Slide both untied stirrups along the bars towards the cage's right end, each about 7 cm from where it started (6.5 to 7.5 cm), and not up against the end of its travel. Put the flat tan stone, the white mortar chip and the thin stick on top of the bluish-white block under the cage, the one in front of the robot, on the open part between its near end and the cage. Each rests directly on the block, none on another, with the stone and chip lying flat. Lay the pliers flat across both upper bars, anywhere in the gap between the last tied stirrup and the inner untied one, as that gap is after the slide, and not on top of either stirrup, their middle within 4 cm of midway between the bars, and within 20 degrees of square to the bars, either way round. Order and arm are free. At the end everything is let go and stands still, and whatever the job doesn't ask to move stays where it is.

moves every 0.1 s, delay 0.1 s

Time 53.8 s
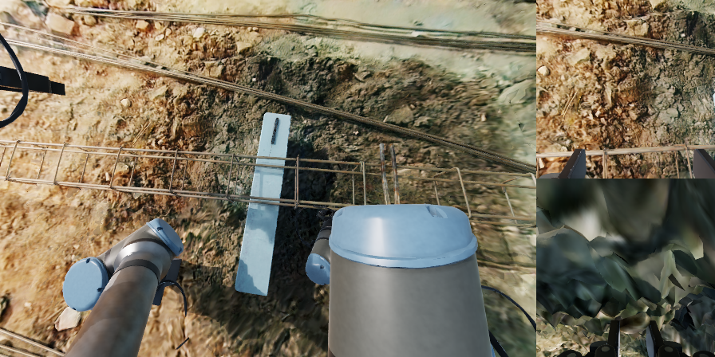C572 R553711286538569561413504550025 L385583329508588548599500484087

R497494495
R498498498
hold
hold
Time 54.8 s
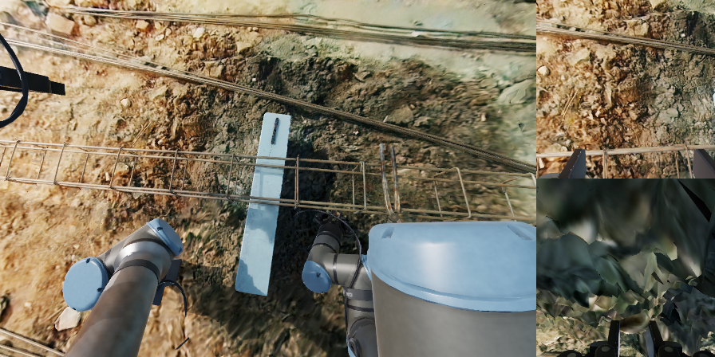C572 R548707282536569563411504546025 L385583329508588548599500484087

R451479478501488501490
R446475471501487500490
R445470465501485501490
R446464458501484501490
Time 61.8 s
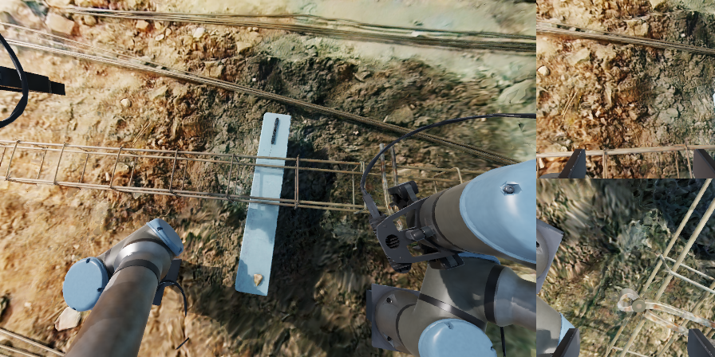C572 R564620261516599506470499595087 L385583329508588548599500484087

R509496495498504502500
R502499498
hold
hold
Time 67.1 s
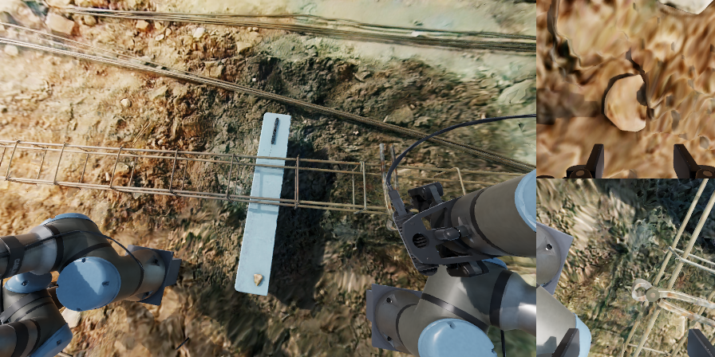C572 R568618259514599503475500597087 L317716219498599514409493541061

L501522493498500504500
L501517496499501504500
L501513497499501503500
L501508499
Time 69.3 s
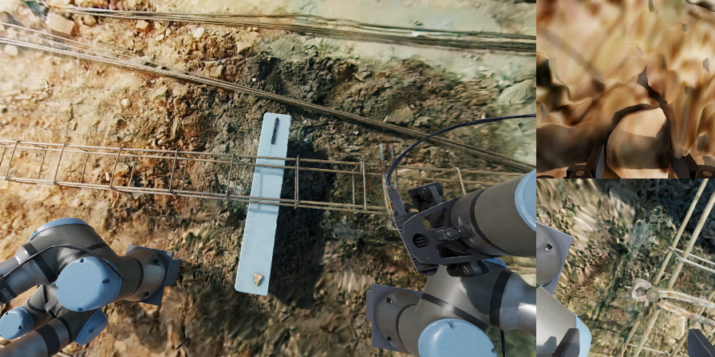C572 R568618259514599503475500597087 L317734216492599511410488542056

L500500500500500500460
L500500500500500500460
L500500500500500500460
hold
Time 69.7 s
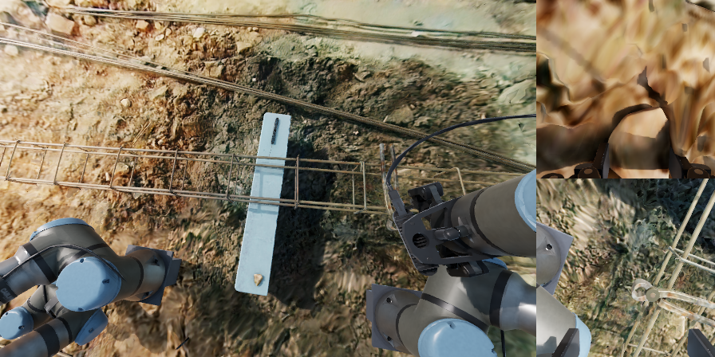C572 R568618259514599503475500597087 L317734216492599511410488542052

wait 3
L500494500
L500488500
L500483501
L500483501
L500483501
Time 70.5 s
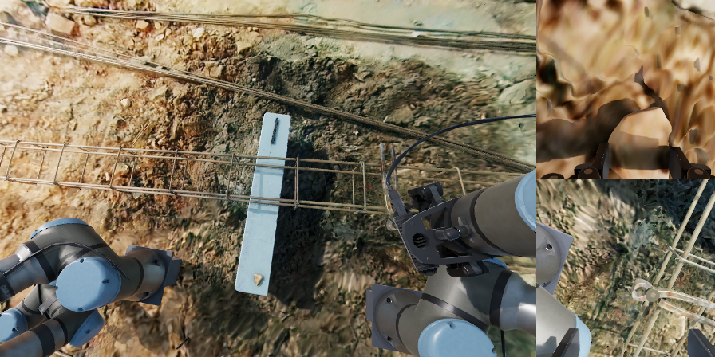C572 R568618259514599503475500597087 L317730216492599511410488542052

L500484500
L500490500
L501496501
hold
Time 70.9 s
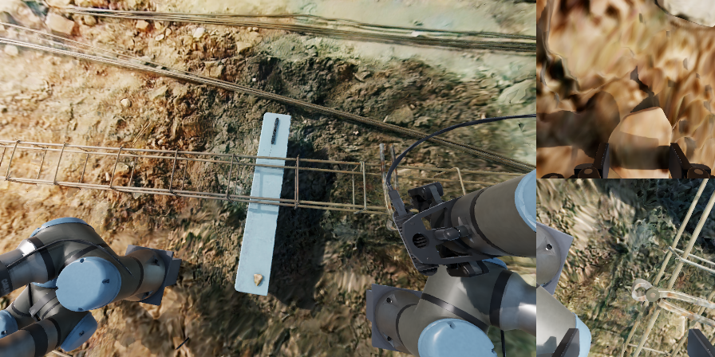C572 R568618259514599503475500597087 L317725216492599511410488542052

hold
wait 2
L499500501500501500490
L494497502499506501490
L488494505498513501490
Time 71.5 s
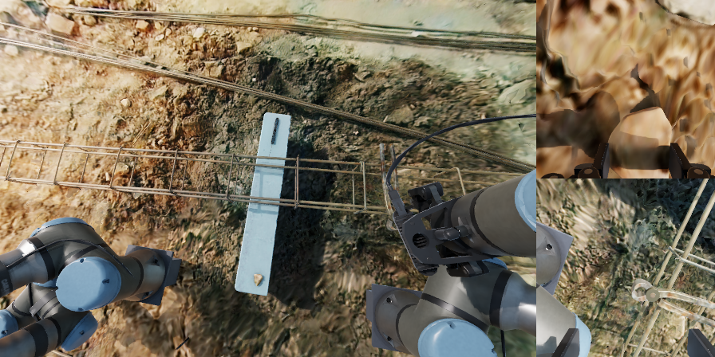C572 R568618259514599503475500597087 L317725216492599511410488543052

L480488507496520502490
L473483512495526502490
L467477518494532503490
L462469527493538504490
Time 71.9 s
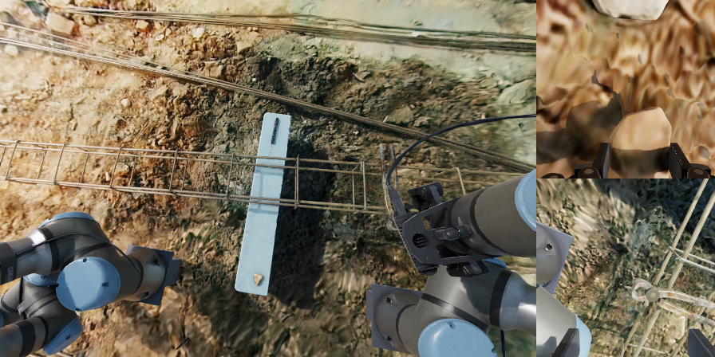C572 R568618259514599503475500597087 L310720220492599509425488565052

L460461536492542505490
L460451547492545505490
L464442559492548505490
L471432571492550506490
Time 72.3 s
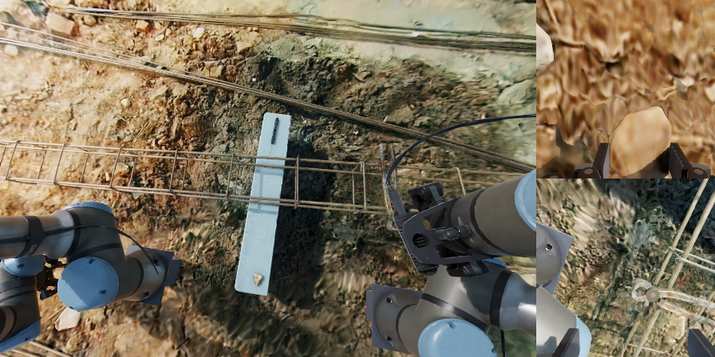C572 R568618259514599503475500597087 L296705235490599504470493595052

L482425580492552507490
L497418587492552508490
L514413590492553508490
L532410588492552509490
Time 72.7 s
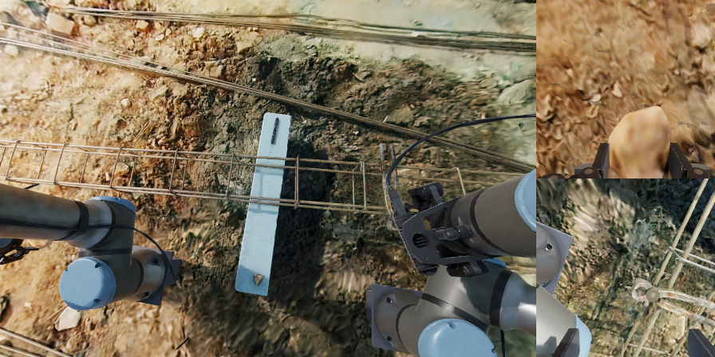C572 R568618259514599503475500597087 L292678264484599503535503594052

L549410581492551509490
L563412571493549509490
L573417558494546508490
L578424543495543508490
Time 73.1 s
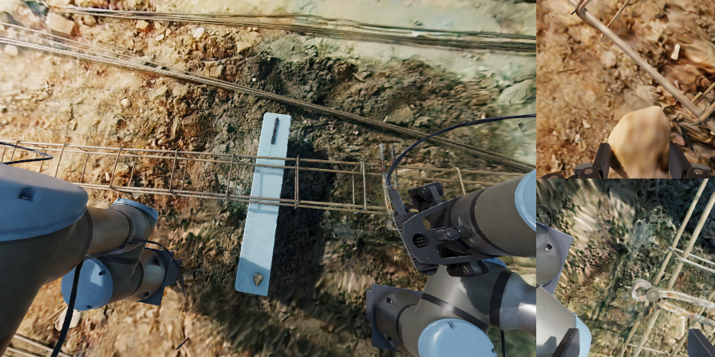C572 R568618259514599503475500597087 L311646292476597507583517553052

L579432529495539508490
L575441516496534508490
L567452507497529507490
L555463500498524506490
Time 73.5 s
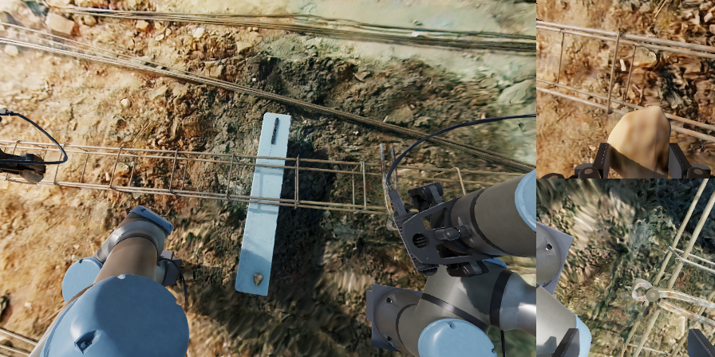C572 R568618259514599503475500597087 L340622302472595514596528508051

L541473497499518504490
L525483496499511503490
L511492498500504501490
L503497500
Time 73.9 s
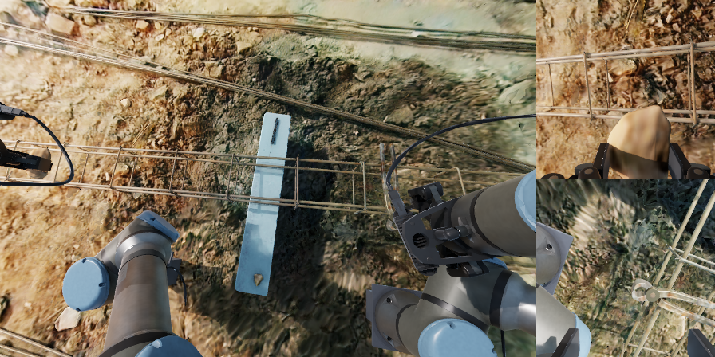C572 R568618259514599503475500597087 L353613301470594519594532487051

hold
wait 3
L502500501500502500490
L506501504499505500490
L513503509497511500490
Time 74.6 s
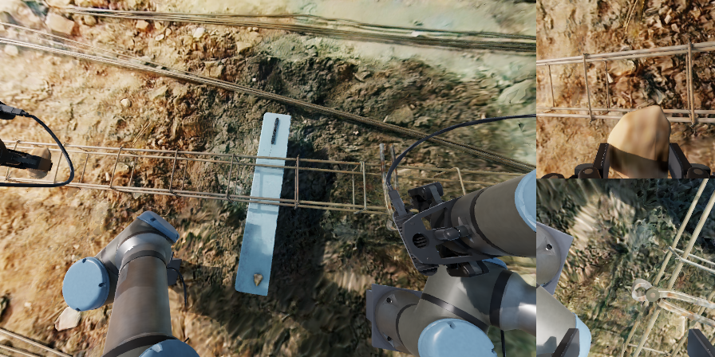C572 R568618259514599503475500597087 L354613301471594519594532486051

L521505513496517500490
L528506517495523501490
L535507519494528501490
L543509521493533501490
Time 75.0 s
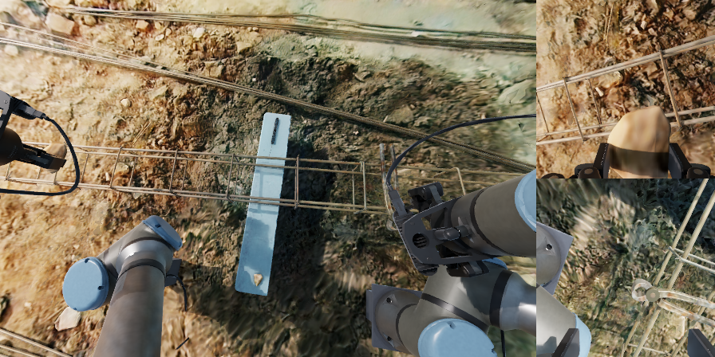C572 R568618259514599503475500597087 L362614306475595521588531464051

L550510520492537502490
L558511519492540503490
L564512515492543503490
L569513511492546503490
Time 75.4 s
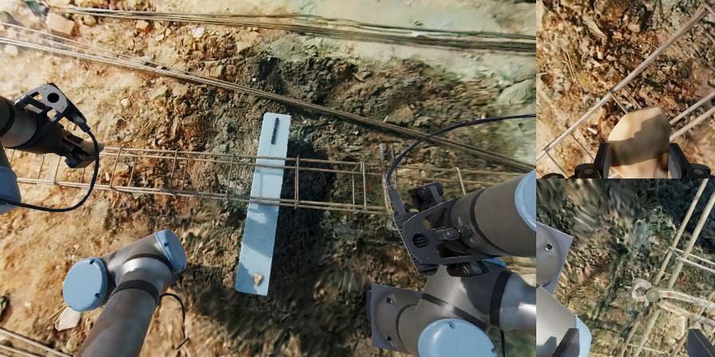C572 R568618259514599503475500597087 L382618312482596521560528425051

L574514505492548504490
L578515498491550505490
L580515490492551506490
L581516482492551506490
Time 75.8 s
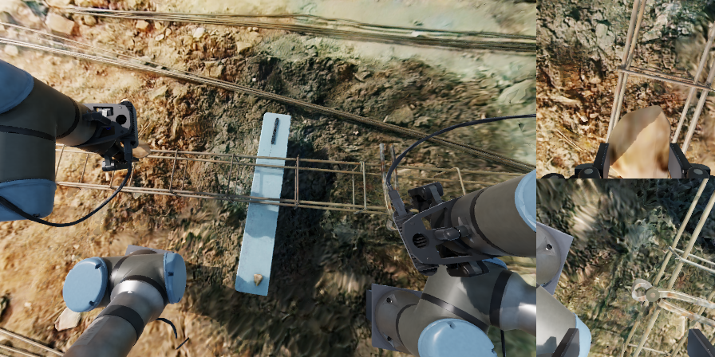C572 R568618259514599503475500597087 L409624312490598519503520402051

L580517475493551506490
L577518467493551506490
L573517461494550506490
L568517455494548506490
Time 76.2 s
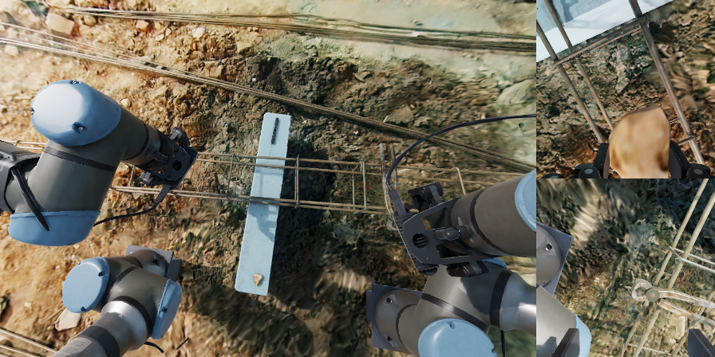C572 R568618259514599503475500597087 L438630302494599516441509420051

L561516452495546507490
L554516449496543507490
L547515449497540506490
L540514450497536505490
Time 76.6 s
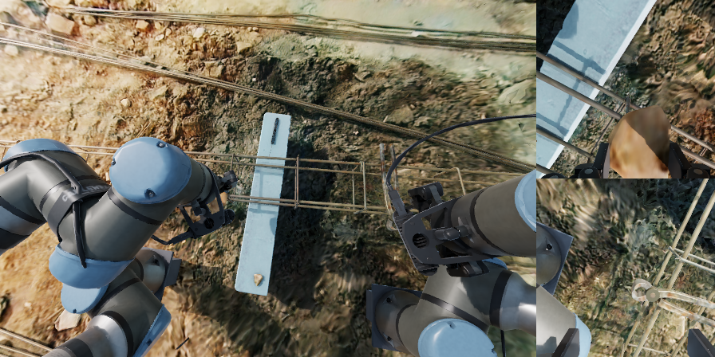C572 R568618259514599503475500597087 L459636283493599513406498465051

L532512454497532505490
L525510459498528504490
L519508466499522503490
L513506475499516502490
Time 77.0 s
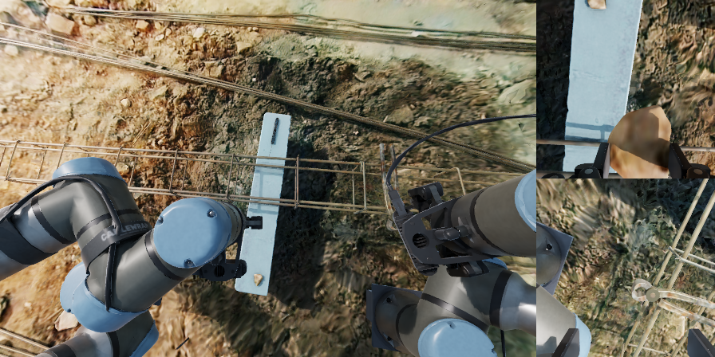C572 R568618259514599503475500597087 L470640266493599513400492504051

L507505484499510502490
L503502494500505501490
L501501498
hold
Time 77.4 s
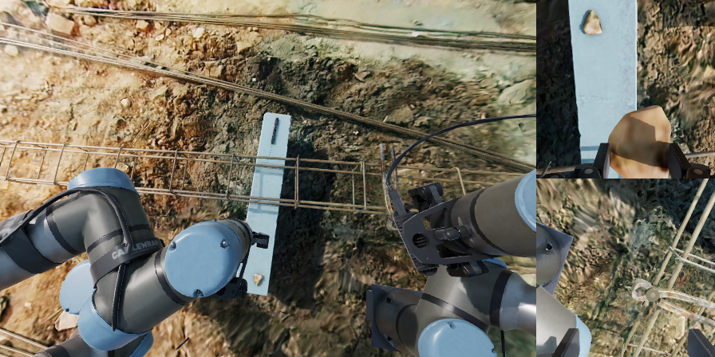C572 R568618259514599503475500597087 L473642261492599513402490516051

hold
hold
L504507503
L513525509
L523549516
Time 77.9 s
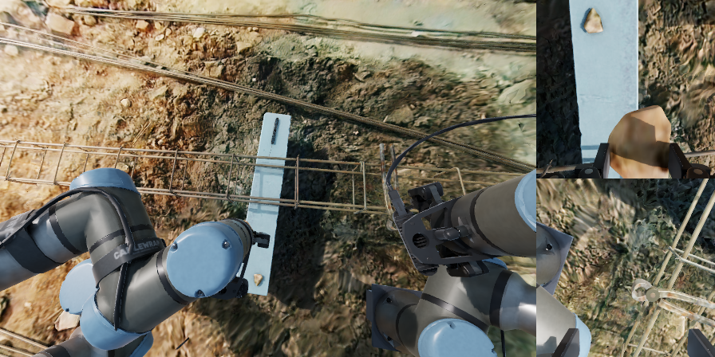C572 R568618259514599503475500597087 L474643262492599513402490516051

L527567519
L525573518
L517566514
L509546509
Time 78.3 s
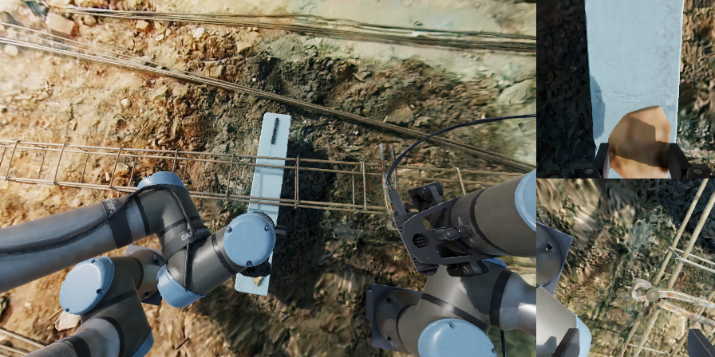C572 R568618259514599503475500597087 L483666268493599513402490516051

L503521504
L501505501
hold
hold
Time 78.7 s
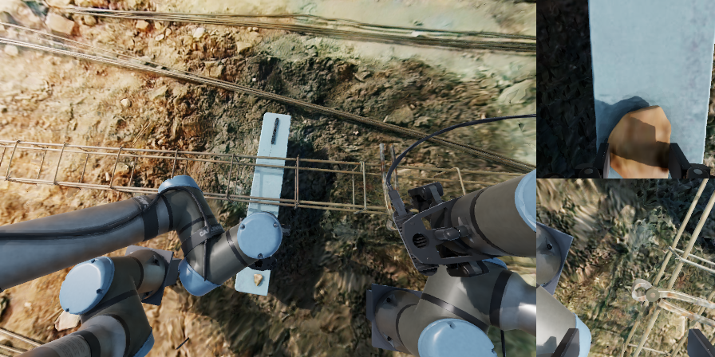C572 R568618259514599503475500597087 L485675269492599513402490516051

hold
L500500500500499500515
L500500500500499500515
L500500500500500500515
L500499500500500500511
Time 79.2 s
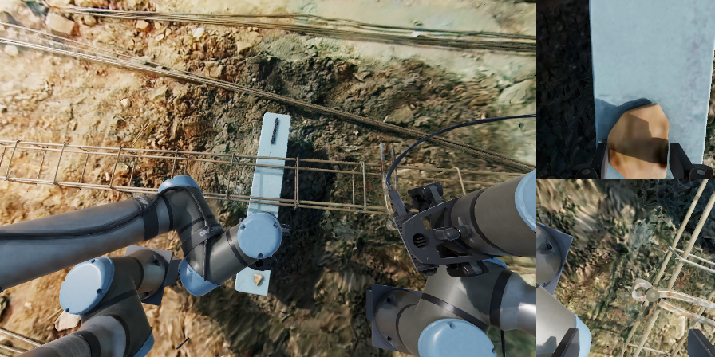C572 R568618259514599503475500597087 L485675269492599513402490515060

L500493500
L500487500
L500483501
L500483501
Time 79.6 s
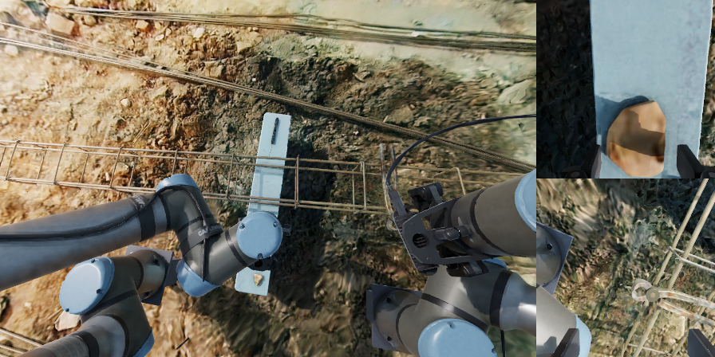C572 R568618259514599503475500597087 L485672269492599513402490515066

L500485501
L501491500
L500496500
hold
